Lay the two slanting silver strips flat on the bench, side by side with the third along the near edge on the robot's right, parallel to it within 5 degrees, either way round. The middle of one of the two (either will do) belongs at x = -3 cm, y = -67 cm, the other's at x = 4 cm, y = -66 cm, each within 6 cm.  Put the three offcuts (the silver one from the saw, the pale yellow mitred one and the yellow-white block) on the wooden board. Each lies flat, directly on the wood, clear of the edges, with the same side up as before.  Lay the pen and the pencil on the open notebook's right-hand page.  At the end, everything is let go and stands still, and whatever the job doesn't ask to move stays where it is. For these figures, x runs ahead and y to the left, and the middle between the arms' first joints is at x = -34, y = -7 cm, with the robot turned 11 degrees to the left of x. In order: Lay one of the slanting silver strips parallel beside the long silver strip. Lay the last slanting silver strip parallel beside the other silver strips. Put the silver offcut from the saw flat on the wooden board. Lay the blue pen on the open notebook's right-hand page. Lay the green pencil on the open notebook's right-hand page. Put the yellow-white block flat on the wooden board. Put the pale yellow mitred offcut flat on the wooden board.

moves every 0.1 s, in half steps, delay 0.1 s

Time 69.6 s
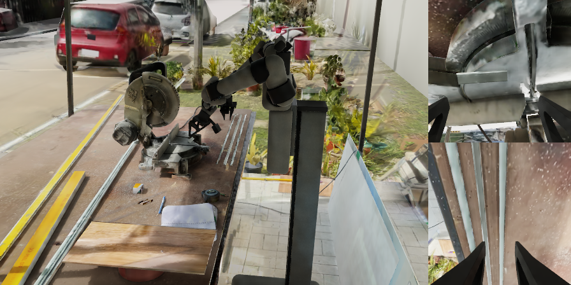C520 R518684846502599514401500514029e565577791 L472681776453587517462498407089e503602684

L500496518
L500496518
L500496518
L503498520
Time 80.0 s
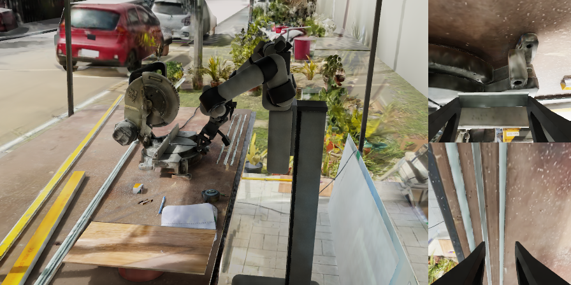C520 R518684846502599514401500514029e565577791 L482680724451587509480499402065e499599636

L500498474
L498498472502498500490
L497498480
L499498480
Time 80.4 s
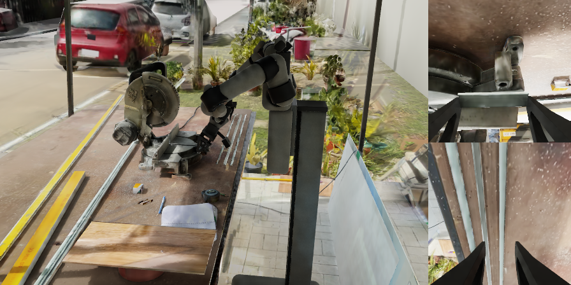C520 R518684846502599514401500514029e565577791 L482680719451587508481498402065e500597633

L501498478
L500498472502500502490
L498498472
L498496474502498500490
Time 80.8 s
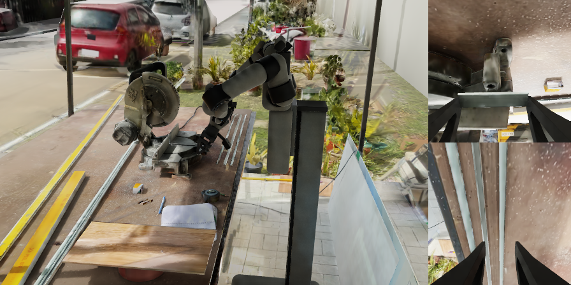C520 R518684846502599514401500514029e565577791 L482680713450587507482498402065e502595628

L498496474
L500498474
L501500478
L499498480502500502490
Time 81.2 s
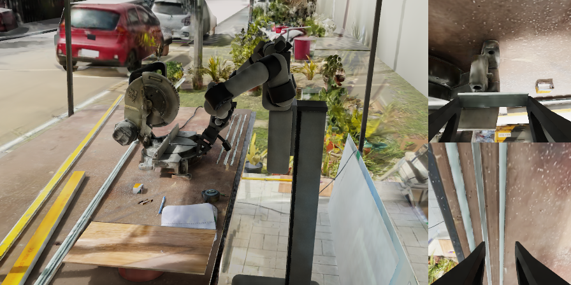C520 R518684846502599514401500514029e565577791 L482680708451587507484498401065e504593624

L501496478
L502498473502498500490
L498498472
L498498474
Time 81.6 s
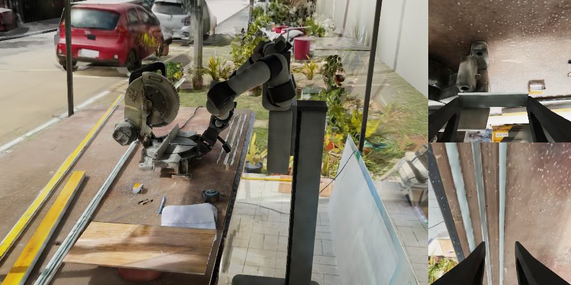C520 R518684846502599514401500514029e565577791 L482680703451587506485498401065e506591620

L498498474
L500496472502500502490
L503498479
L501498480
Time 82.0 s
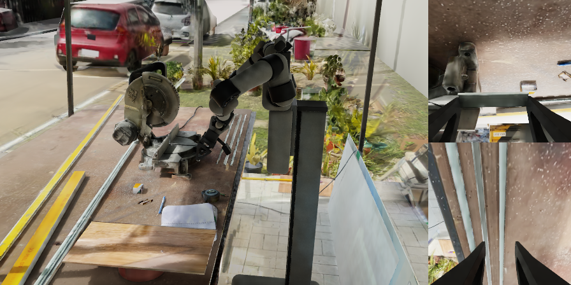C520 R518684846502599514401500514029e565577791 L482680696450587505486498401065e510588616

L499496480502500502490
L500498474e515478490
L500498474502500500490e517476490
L496496474
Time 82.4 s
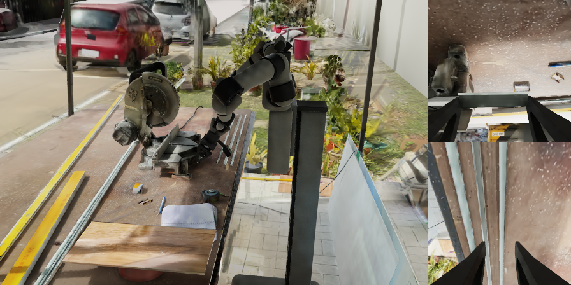C520 R518684846502599514401500514029e565577791 L482680691450586505487498401065e512586614

L498496472502498500490
L506500473
L503498479
L499498480502500500490
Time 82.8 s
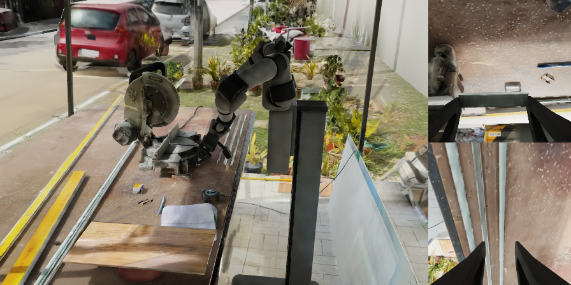C520 R518684846502599514401500514029e565577791 L482680685450586504489498401065e516583611

L501498478
L502498473502500500490
L502498473502498500490
L501496476
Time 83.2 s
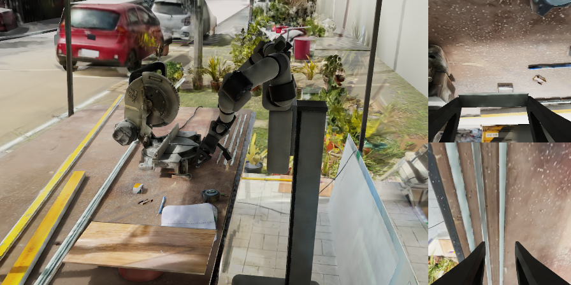C520 R518684846502599514401500514029e565577791 L482680680450587504490499401065e519581608

L502498473
L500498474500500502490
L501498482
L502496484
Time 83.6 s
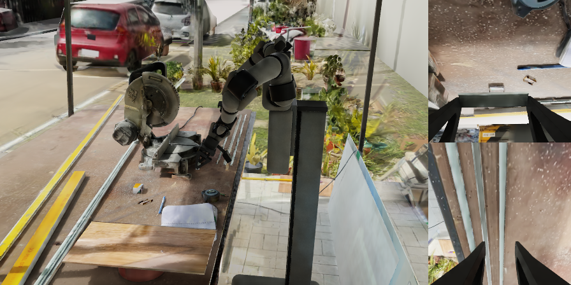C520 R518684846502599514401500514029e565577791 L481680674450587503492498400065e523579605

L501496480
L500498472502500500490
L500498472
L498498472502498500490
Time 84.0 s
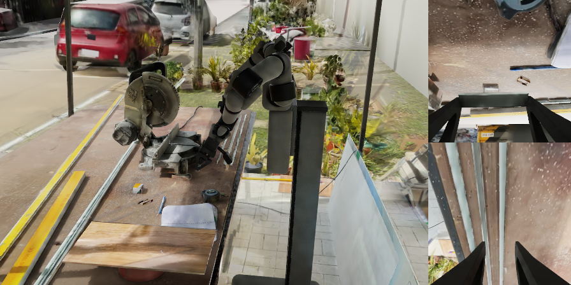C520 R518684846502599514401500514029e565577791 L482680669450587503492499400065e527577603

L500500472
L500500470
L498500474
L496498474500498502490
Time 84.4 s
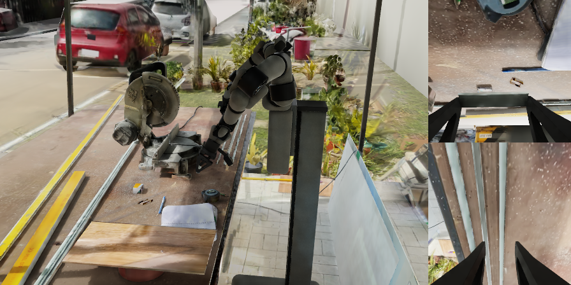C520 R518684846502599514401500514029e565577791 L482680663451587503493499400065e532575601

L498500474
L498500468
L495500466
L495500466500498502490
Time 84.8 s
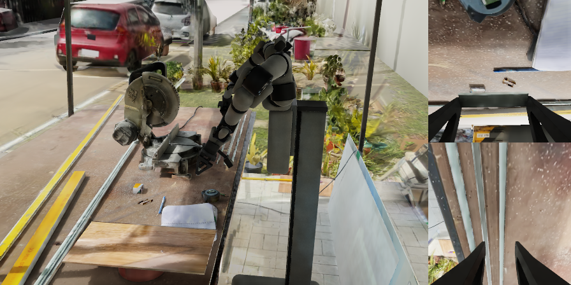C520 R518684846502599514401500514029e565577791 L482680658450587502494499400065e535574600

L500500468
L500500470e528502484
L496498474500498500490e522504487
L501500476
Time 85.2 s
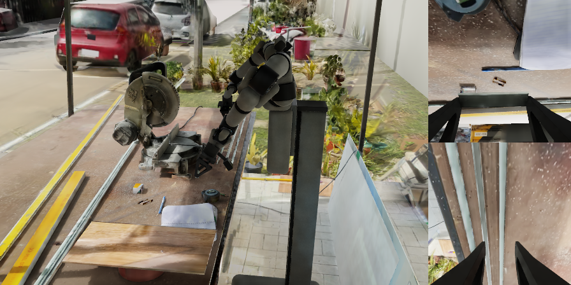C520 R518684846502599514401500514029e565577791 L481680651449586500496498400065e540573598

L503500479
L500500474
L498500468500498500490
L499500466
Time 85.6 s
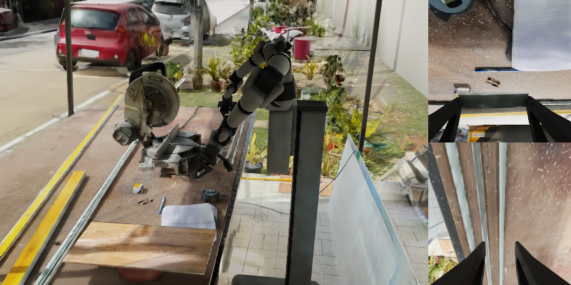C520 R518684846502599514401500514029e565577791 L482680647450587501497499400065e543572596

L500500468
L500500468
L500500474500498502490
L501500476
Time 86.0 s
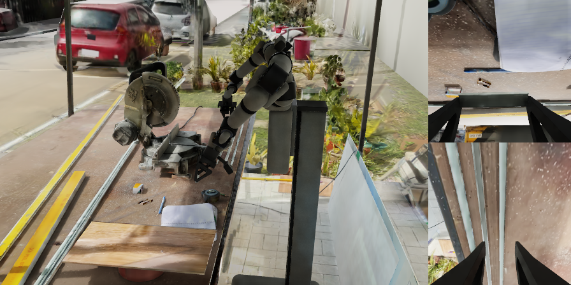C520 R518684846502599514401500514029e565577791 L482680641450587500498499400065e547571596

L500500472
L495498466
L499500466500498500490e521504491
L502502467e521504491
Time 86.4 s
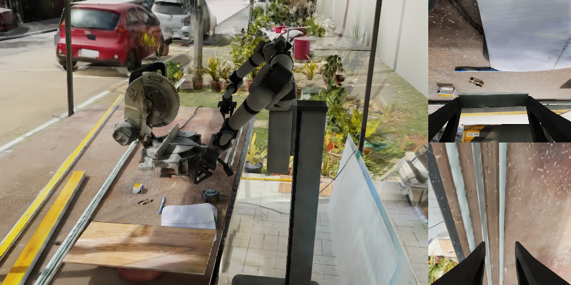C520 R518684846502599514401500514029e565577791 L481680636450586500499499400065e549571595

L506502471
L508504473502500498490
L501502476
L498500474500498500490
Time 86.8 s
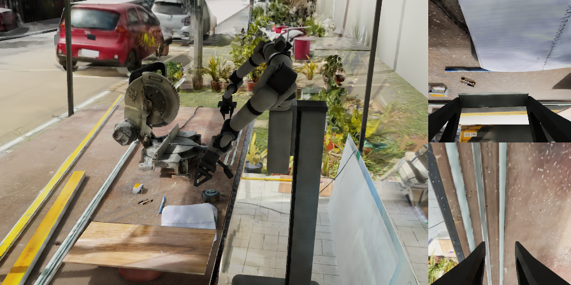C520 R518684846502599514401500514029e565577791 L481680630450586499501499400065e553571594

L500500474
L500500468
L499500466500498500490
L500498468
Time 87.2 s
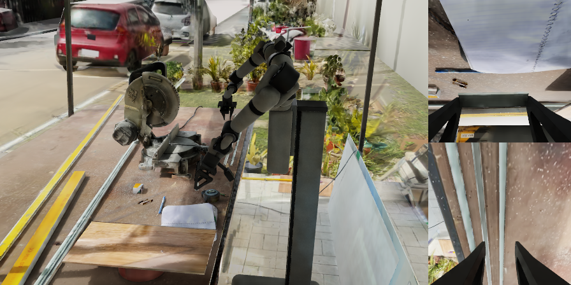C520 R518684846502599514401500514029e565577791 L482680624450587498502499400065e555571594

L498498468
L498498468
L496496474500498502490
L496496474
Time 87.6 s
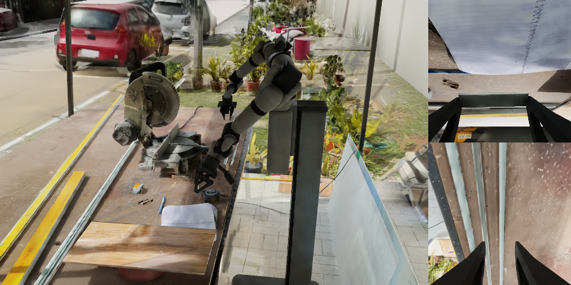C520 R518684846502599514401500514029e565577791 L482680619451587498503499400065e557570594

L494496473
L495496466
L498496468500500500490
L498498468
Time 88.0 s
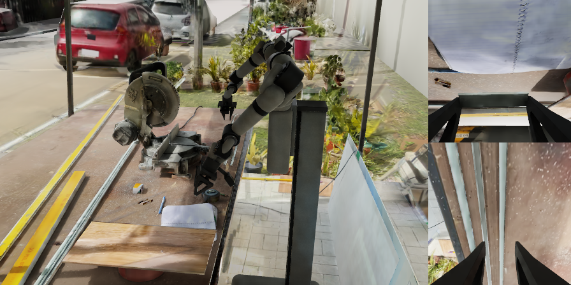C520 R518684846502599514401500514029e565577791 L482680613450587497505499400065e558570594

L496496468500498500490
L498498468
L499498476
L498498474500498502490
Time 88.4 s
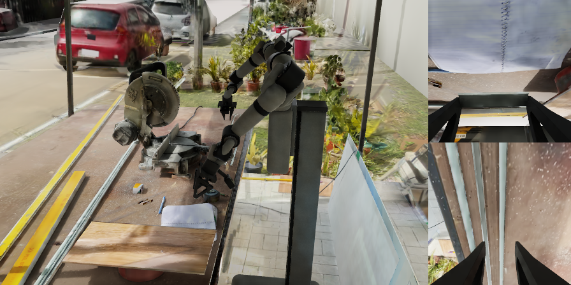C520 R518684846502599514401500514029e565577791 L482680607450587496506499400065e559570594

L498498472
L497498466
L497498466
L498498468500498500490
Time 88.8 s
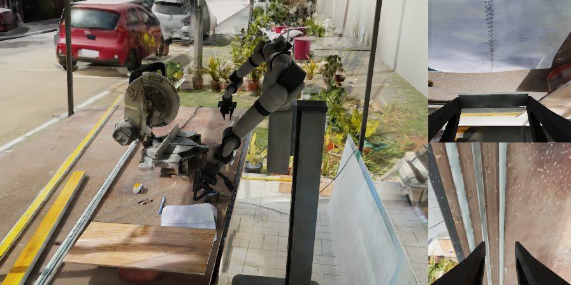C520 R518684846502599514401500514029e565577791 L482680602450586495507499400065e560570594

L500498470
L500498470
L501500476
L500500474502498500490
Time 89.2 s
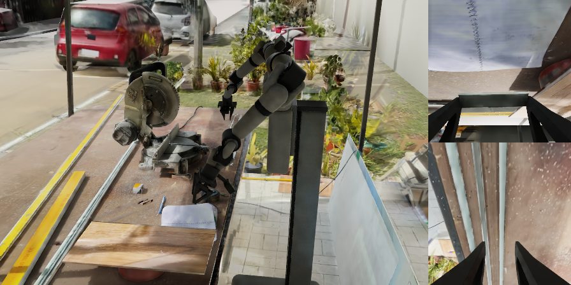C520 R518684846502599514401500514029e565577791 L481680596450586494509498400065e560569594

L500498472
L500498468
L502500469500498500490
L500500470
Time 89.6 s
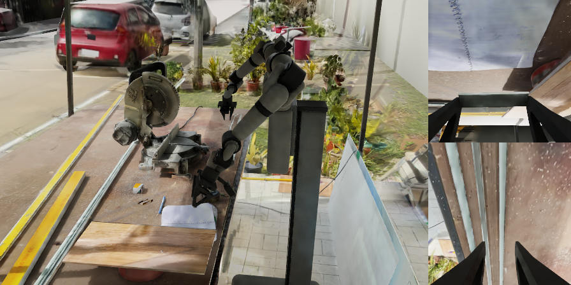C520 R518684846502599514401500514029e565577791 L481680591450586494510499401065e559570594

L500498468
L498498468502498500490
L499498478
L499500478
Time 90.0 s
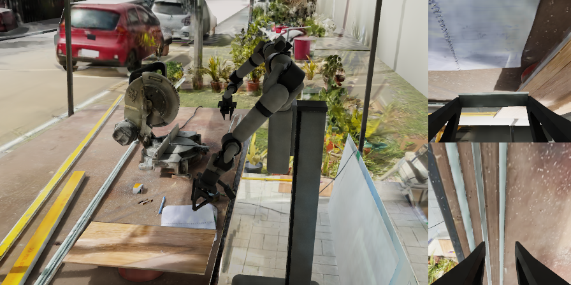C520 R518684846502599514401500514029e565577791 L481680584450586493511498401065e559570594

L499500476
L500500470500498500490
L499500476
L497500476
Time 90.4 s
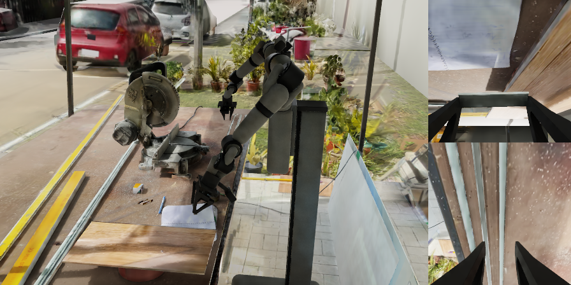C520 R518684846502599514401500514029e565577791 L482680578451587492513498401065e558570594

L494498473502498500490
L494500475
L496500482
L498502484
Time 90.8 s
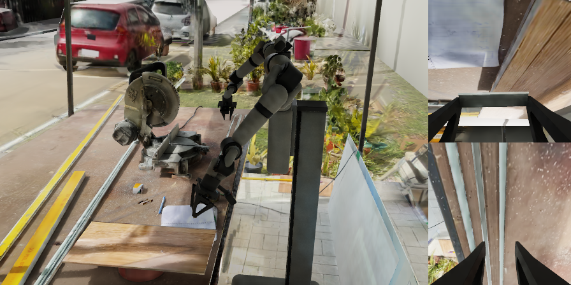C520 R518684846502599514401500514029e565577791 L482679572451587491514498401065e557571593

L495500480
L496500474502498502490
L496500474
L497500476
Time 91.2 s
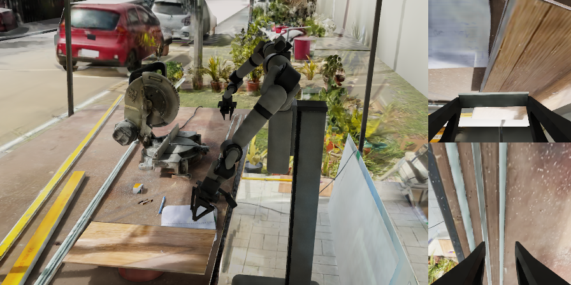C520 R518684846502599514401500514029e565577791 L482680567451587491515498401065e555571593

L492498475502500500490
L492498475
L494500483502498500490
L498502484
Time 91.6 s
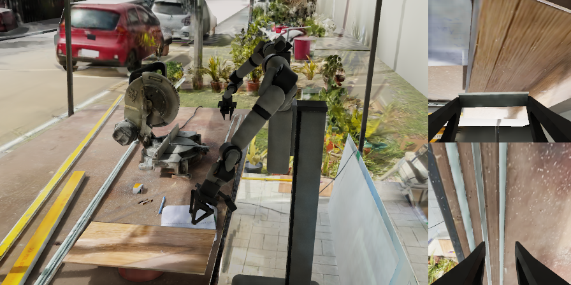C520 R518684846502599514401500514029e565577791 L482679561451587490516498401065e553572593

L497502480
L496502474502498502490
L497502476
L495502478
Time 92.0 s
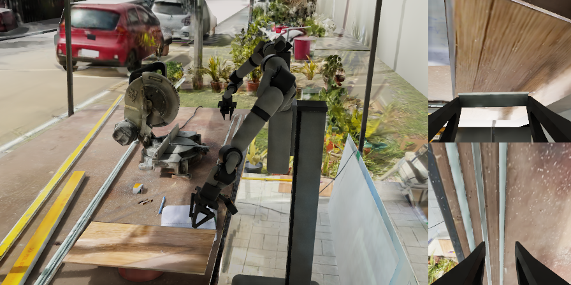C520 R518684846502599514401500514029e565577791 L482680556451587489518498402065e551574593

L490500475
L493502479502498502490
L494508485
L492512489
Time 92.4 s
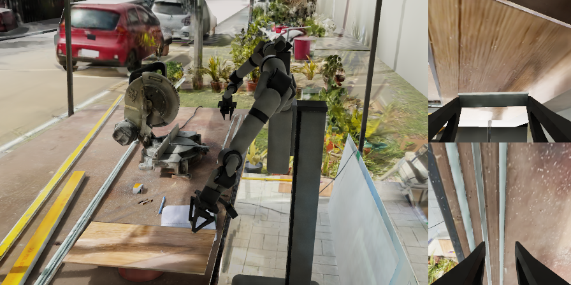C520 R518684846502599514401500514029e565577791 L482680550451587488520498402065e548576593

L488512489
L491512491
L491512493
L491510493
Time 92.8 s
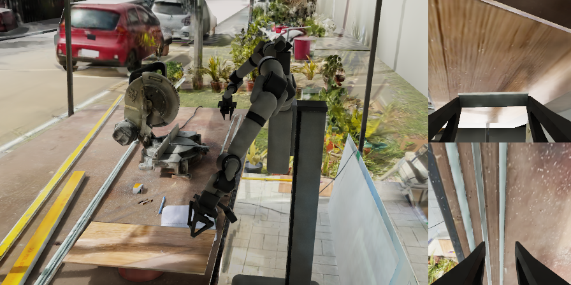C520 R518684846502599514401500514029e565577791 L481682547451587488520498402065e545578592

L492506499e499510492
L492506501e501508492
L508516499
L519520491499498494490
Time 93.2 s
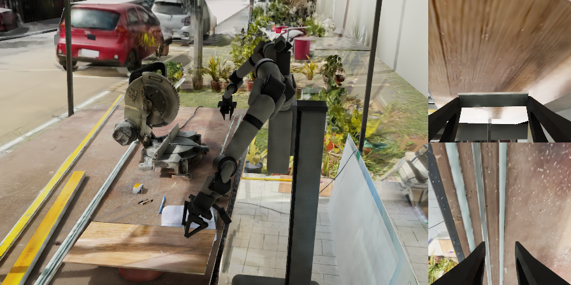C520 R518684846502599514401500514029e565577791 L478683548449586490519500402065e544580591

L503510494
L497510496
L496512501
L492510501
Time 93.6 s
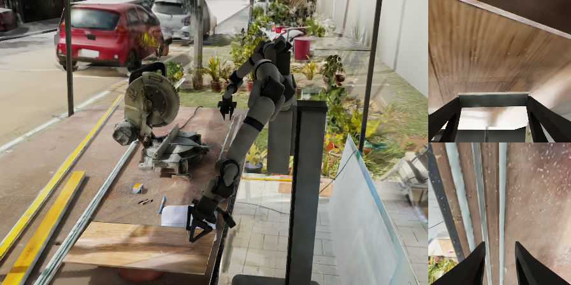C520 R518684846502599514401500514029e565577791 L480686546452587489520499402065e543581591

L490508499
L492508499
L492510501
L492510501
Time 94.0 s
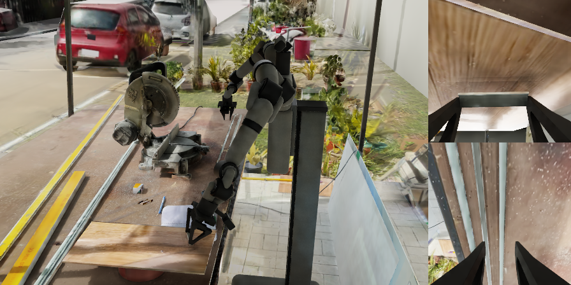C520 R518684846502599514401500514029e565577791 L480688546452587489520498402065e542583591

L492508501
L492508503
L492504503
L492502503
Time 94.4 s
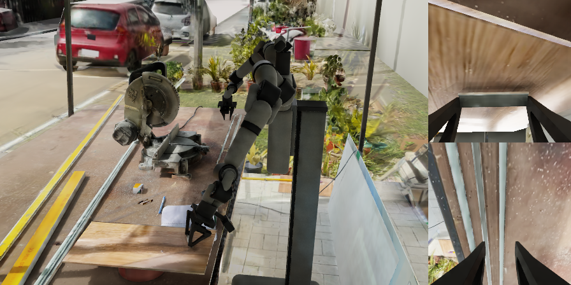C520 R518684846502599514401500514029e565577791 L479689545452587488520498402065e541584591

L492498503
L494498503
L497500505
L495500505
L496500503
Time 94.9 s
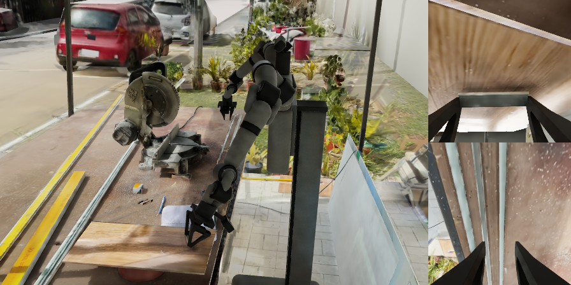C520 R518684846502599514401500514029e565577791 L479690545452587488520498402065e540585591

hold
hold
hold
L500500500500500500521
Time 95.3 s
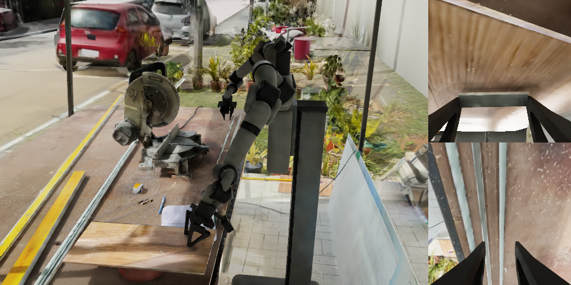C520 R518684846502599514401500514029e565577791 L479690546451587489520499402065e540585591

L498500500500500500521
L500500500500500500519
hold
hold
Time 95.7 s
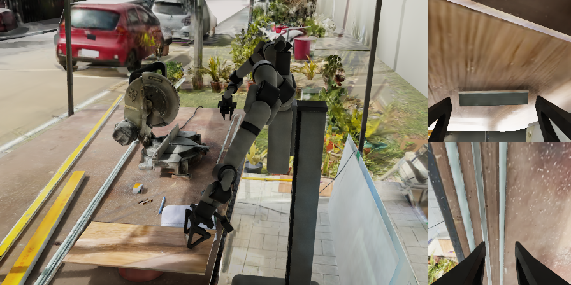C520 R518684846502599514401500514029e565577791 L479690546451587489520499402084e540585591

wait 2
L500488500
L500476500
L501468504
L502466502
L506470501
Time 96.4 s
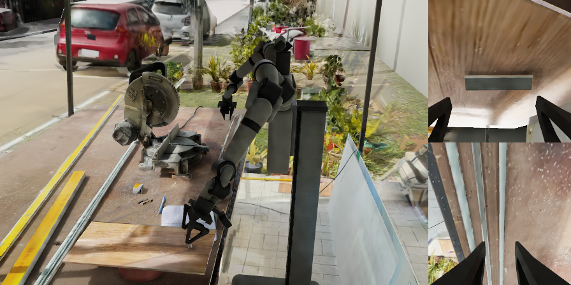C520 R518684846502599514401500514029e565577791 L477685547450586490520500402084e542582591

L506482499
L503492508499494496500
L502496516499490494500
L497492521499488496500
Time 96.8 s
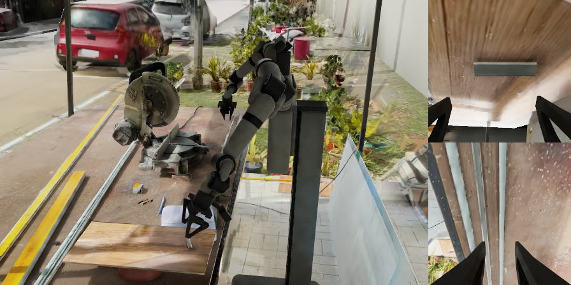C520 R518684846502599514401500514029e565577791 L477682549451587491521501402084e544579592

L497490519499488496500
L500492516497486496500
L500492518497488496500
L499498520499488496500
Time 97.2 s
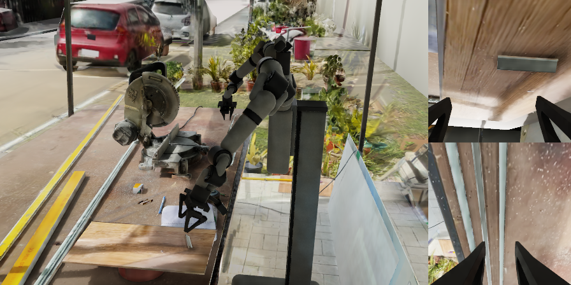C520 R518684846502599514401500514029e565577791 L475680554453587489527502404084e546577592

L498502516499488496500
L501506520499488496500
L499506522499490494500
L499506522499490494500
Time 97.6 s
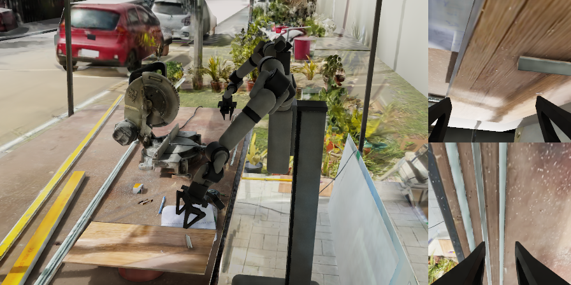C520 R518684846502599514401500514029e565577791 L473680560455588487535504406084e547575592

L497506521497488496500
L495508525499488496500
L500506514499494496500
L498504514497494496500
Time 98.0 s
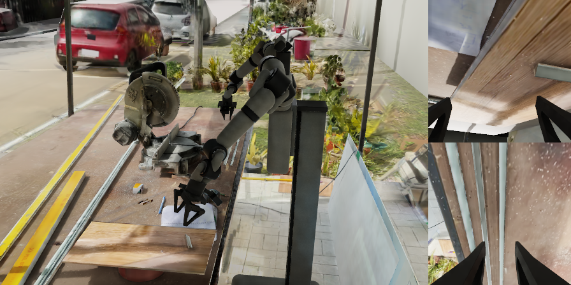C520 R518684846502599514401500514029e565577791 L472681564457589485542505409084e548575592

L497504523499490496500
L494506531501490496500
L494506527499490496500
L494506527499490496500
